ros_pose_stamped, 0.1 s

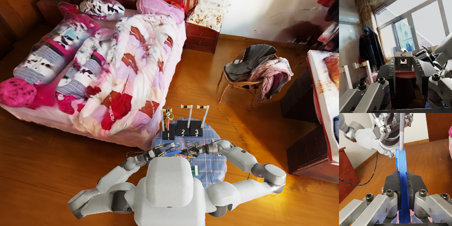R 316 -61 286, -12 99 -7, 96 10 -26, 10. L 333 -2 371, 35 -88 32, -90 -41 -16, 22. Camera -100 -13 1442, 53 2 -84, 2 -100 -1
right_pose: {position: {x: 0.3163, y: -0.0609, z: 0.2856}, orientation: {x: -0.554, y: -0.480, z: -0.379, w: 0.565}}
right_gripper: {position: 0.0100}
left_pose: {position: {x: 0.3326, y: -0.0021, z: 0.3713}, orientation: {x: 0.452, y: -0.369, z: 0.707, w: 0.399}}
left_gripper: {position: 0.0223}

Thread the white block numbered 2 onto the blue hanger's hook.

right_pose: {position: {x: 0.3159, y: -0.0607, z: 0.2859}, orientation: {x: -0.553, y: -0.480, z: -0.379, w: 0.566}}
right_gripper: {position: 0.0000}
left_pose: {position: {x: 0.3356, y: -0.0092, z: 0.3805}, orientation: {x: 0.461, y: -0.392, z: 0.693, w: 0.393}}
left_gripper: {position: 0.0210}
